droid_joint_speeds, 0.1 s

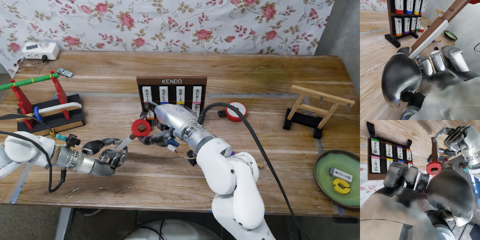R joints -63 -18 -29 -146 -63 -28 47, 429 64 269, 14 81 -57, -98 6 -17, 48, tips 27 -131 248, 26 -192 248, 29 -143 144, 51 -138 138, 63 -148 117. L joints 29 78 56 -105 165 24 46, 470 152 117, 78 -62 -13, -60 -65 -47, 10, tips -39 159 225, -39 180 226, -14 157 133, 6 160 130, 24 168 117. Camera 32 -28 877, 57 0 -82, -1 -100 0

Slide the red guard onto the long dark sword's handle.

[0.00, 0.01, -0.02, 0.05, 0.00, 0.01, -0.05, 0.66, 0.000, 0.000, 0.000, 0.000, 0.000, 0.000, 0.000, 0.000, 0.000, 0.000, 0.000, 0.000, 0.000, 0.000, 0.000, 0.00, 0.00, 0.00, 0.00, 0.00, 0.00, 0.00, 1.00, 0.000, 0.000, 0.000, 0.000, 0.000, 0.000, 0.000, 0.000, 0.000, 0.000, 0.000, 0.000, 0.000, 0.000, 0.000]
